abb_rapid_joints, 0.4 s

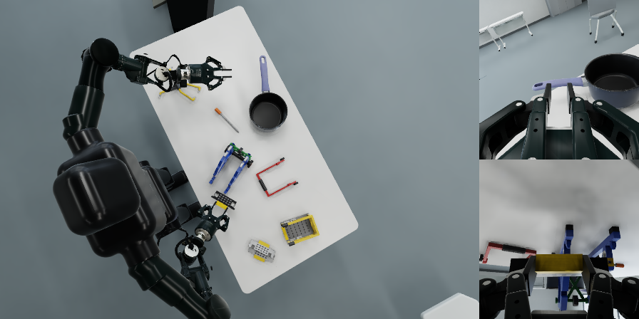R joints 31 -51 -13 120 55 11 43, 256 -167 82, 64 40 -65, -54 84 -1, 51. L joints -61 48 11 -80 -78 -23 -14, 536 291 218, 90 -32 -28, -40 -87 -30, 24. Camera 320 -207 1512, 7 13 -99, 88 -47 0
T_ROB_R: MoveAbsJ [31.2,-50.5,-12.8,120.1,55.4,10.6,43.5], vmax, fine, tool0;
T_ROB_R: g_MoveTo 50.7;
T_ROB_L: MoveAbsJ [-60.9,48.4,11.4,-79.8,-78.0,-22.7,-13.5], vmax, fine, tool0;
T_ROB_L: g_MoveTo 23.7;

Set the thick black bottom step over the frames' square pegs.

T_ROB_R: MoveAbsJ [0.1,-33.8,21.0,122.8,43.8,-16.5,44.4], vmax, fine, tool0;
T_ROB_R: g_MoveTo 10.0;
